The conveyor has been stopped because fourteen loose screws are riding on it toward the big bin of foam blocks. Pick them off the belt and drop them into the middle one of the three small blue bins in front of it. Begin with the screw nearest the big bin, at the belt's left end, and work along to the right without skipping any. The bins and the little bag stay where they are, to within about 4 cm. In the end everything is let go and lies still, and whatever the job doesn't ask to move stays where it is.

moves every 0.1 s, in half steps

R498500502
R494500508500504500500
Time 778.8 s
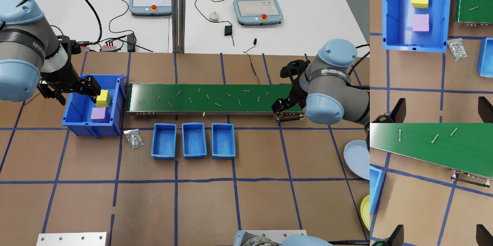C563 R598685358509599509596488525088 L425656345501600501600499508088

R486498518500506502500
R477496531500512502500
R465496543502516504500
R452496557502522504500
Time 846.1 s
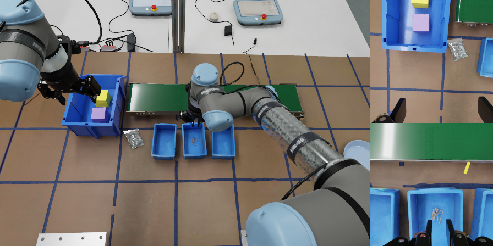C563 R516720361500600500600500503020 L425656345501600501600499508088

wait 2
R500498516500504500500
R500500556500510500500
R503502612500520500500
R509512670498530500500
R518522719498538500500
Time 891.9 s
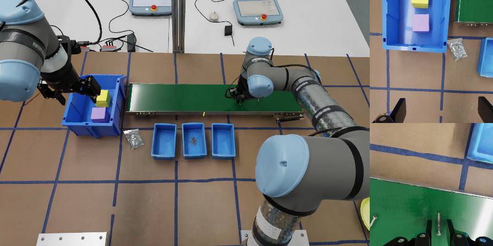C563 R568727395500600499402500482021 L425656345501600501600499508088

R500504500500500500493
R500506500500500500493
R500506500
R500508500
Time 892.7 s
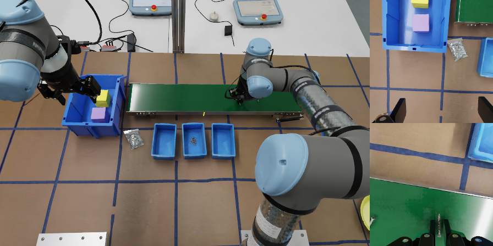C563 R568728395500600499402500482013 L425656345501600501600499508088

R500510498
R500508498
R500506498
R500504500
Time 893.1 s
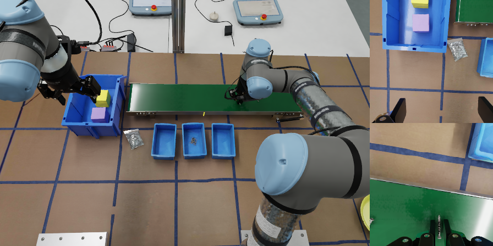C563 R568729395500600499402500482013 L425656345501600501600499508088

hold
hold
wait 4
R500502498500498500486
R500500498500498500486
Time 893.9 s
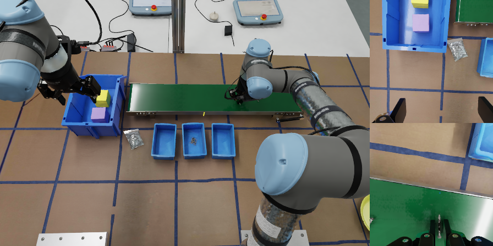C563 R568729395500600500402500482013 L425656345501600501600499508088

R500500498500496500486
hold
R492450492
R484406486
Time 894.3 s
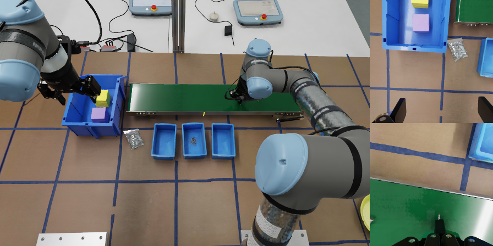C563 R568728395500600499402500481002 L425656345501600501600499508088

R484408488
R486422492
R490450494
R494472496
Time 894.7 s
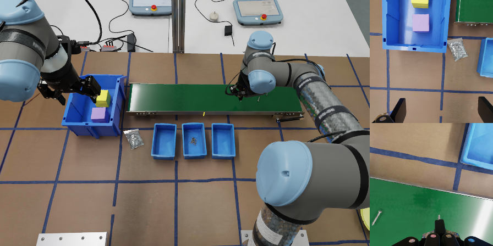C563 R566719393500600499402500480002 L425656345501600501600499508088

R496486498
R500496500
hold
R502506502
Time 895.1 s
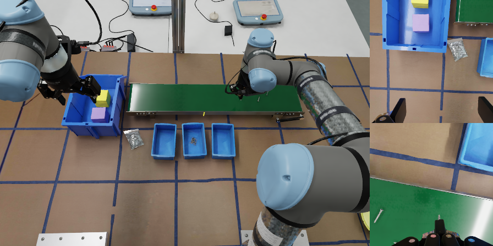C563 R565717393500600499402500480002 L425656345501600501600499508088

R502508502
R502510504
R502510504
R502512504
R502512502
R502512502
R502512502
R502512502
R502512502
R504512502
R504512502
R502512502
R502512500
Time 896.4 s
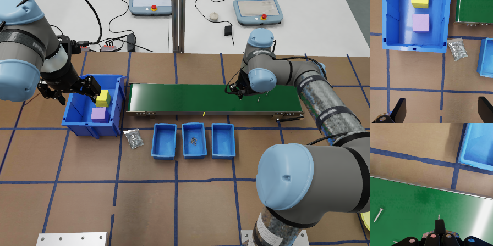C563 R565717393500600500402500480002 L425656345501600501600499508088

R502510500
R502508500
R502508500
R502508500
R466516483500490500498
R382538437500462500498
R279566368500426500498
R297556377500432500498
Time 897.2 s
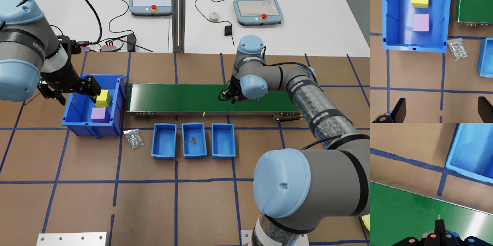C563 R558720389500600500404500472002 L425656345501600501600499508088

R249570317500410500498
R314554355500432500498
R305560321500422500498
R360544364500442500498
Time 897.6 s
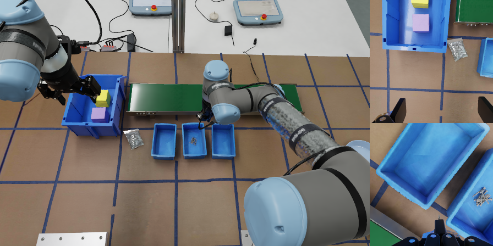C563 R530727370500600500418500442002 L425656345501600501600499508088

R381540371500448500498
R422526412500464500499
R452516443500478500498
R473508467500488500498
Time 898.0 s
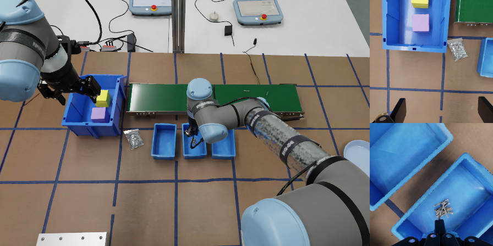C563 R517732356500600499432500427002 L425656345501600501600499508088

R486504484
R494502492
hold
hold
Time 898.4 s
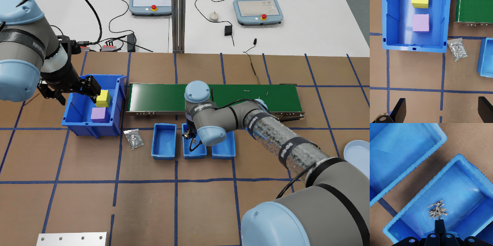C563 R515732354501600499433500425002 L425656345501600501600499508088

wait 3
R500512502
R500524502
R500536502
R502546500
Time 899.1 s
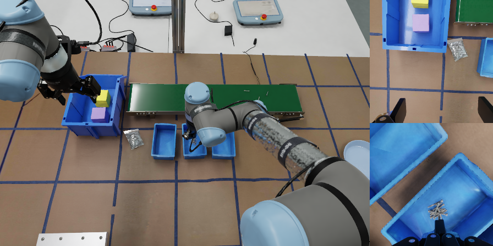C563 R515733354500600500433500425002 L425656345501600501600499508088

R502546500
R502538500500500500519
R502532500500500500519
R502480500500500500519
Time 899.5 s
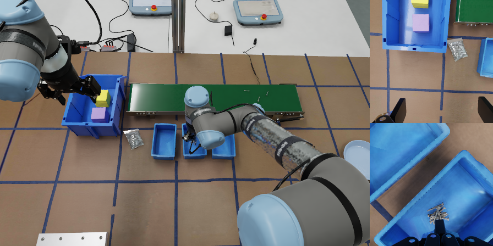C563 R515738354500600500434500425002 L425656345501600501600499508088

R502430500500500500519
R522390517500500500506
R541360537
R541386537
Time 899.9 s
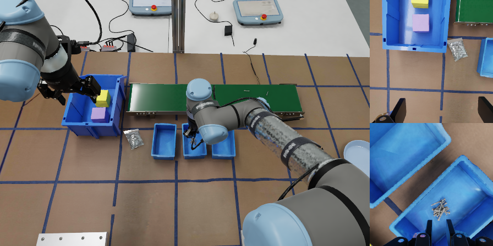C563 R517728356500600500434500425020 L425656345501600501600499508088

R533420529
R522452519
R512476510
R506488504
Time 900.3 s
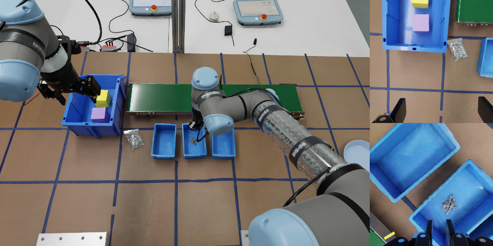C563 R520721359500600500434500425020 L425656345501600501600499508088

R504494502
R502496502
hold
R504498508
R513500522500494500500
R531502547498488500500
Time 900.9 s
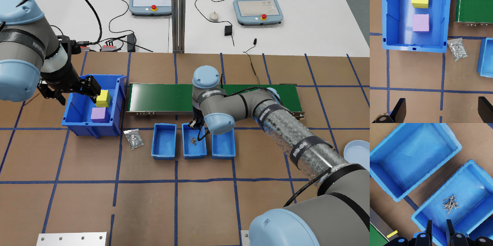C563 R521720360500600500434500425020 L425656345501600501600499508088

R552504575498478500500
R575508602498470500500
R599510627498462502500
R622514645498454502500
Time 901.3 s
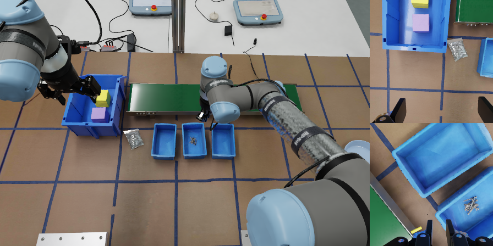C563 R529720371500600500443500418020 L425656345501600501600499508088

R642518656498450502500
R662520660500446500500
R674524657500446500500
R682526649500446500500
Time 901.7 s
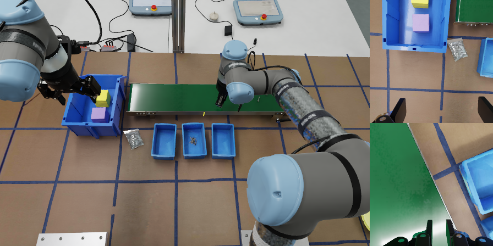C563 R547722390500600500463500407020 L425656345501600501600499508088

R684526637500448500500
R677526621500452500500
R661526602500458500500
R638522580500464500500
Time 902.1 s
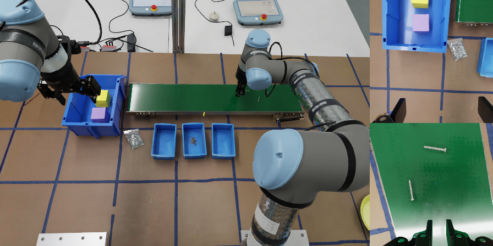C563 R568725405500600500482500402020 L425656345501600501600499508088

R603518557500474500500
R567514536500484500500
R539510521498490500500
R520506511
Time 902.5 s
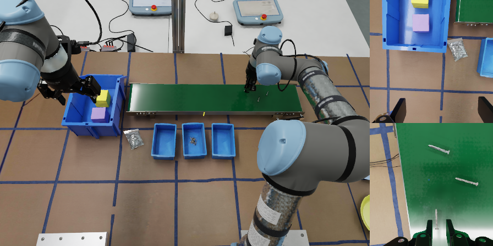C563 R578726410500600500491500400020 L425656345501600501600499508088

R510504506
R506504502
R504504500
R502504500
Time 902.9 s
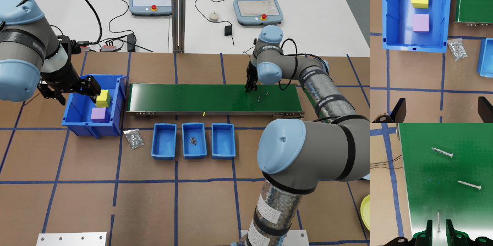C563 R578727411500600500492500400020 L425656345501600501600499508088

R502504500
R502504500
R502504500
R502504500
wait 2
R500504500500500500493
R500504500500500500493
R500506500500500500493
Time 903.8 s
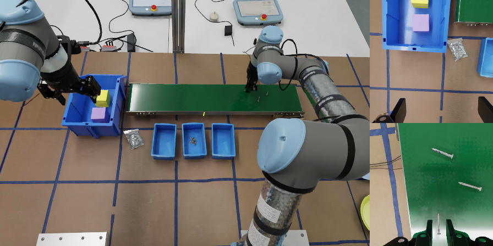C563 R579727411500600499492499400017 L425656345501600501600499508088

R500506500
R500508500
R500508500
R500508500
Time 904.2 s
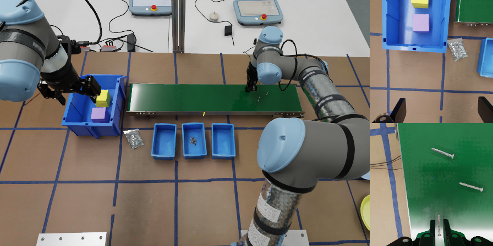C563 R579728411500600499492499400013 L425656345501600501600499508088

R500508500
R500508500
R500508500
R500508498502498500500
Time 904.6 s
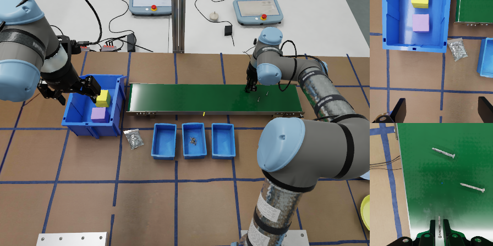C563 R579729411500600499492499400013 L425656345501600501600499508088

R500506498
R500504498
hold
hold
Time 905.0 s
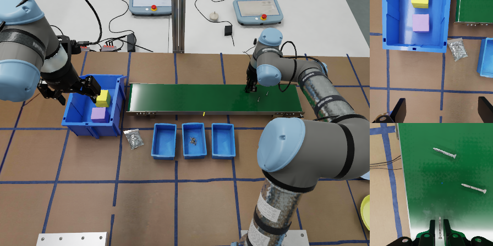C563 R579729411500600500492500400013 L425656345501600501600499508088

hold
hold
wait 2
R500500498498500500487
R500498498498498500487
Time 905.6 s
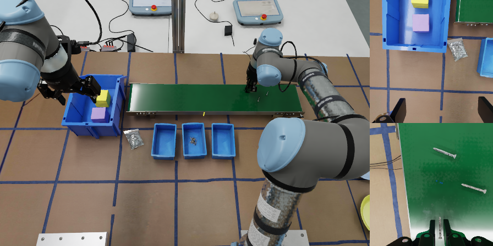C563 R579729411500600500493500400013 L425656345501600501600499508088

R500498498498498500487
hold
R492454494
R484410488
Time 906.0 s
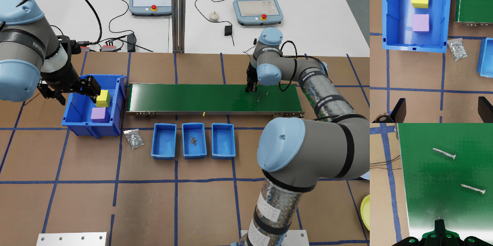C563 R579728410500600499493499400001 L425656345501600501600499508088

R484412488
R484424490
R490452494
R494472496
